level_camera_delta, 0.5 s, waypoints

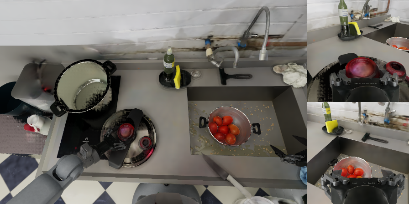R 470 719 148, -28 60 75, 93 -1 36, 102. L -187 823 223, 65 45 62, 69 -1 -72, 80. Camera 899, -6 91 42, 100 7 0

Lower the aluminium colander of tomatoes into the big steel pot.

L502499503502501499521
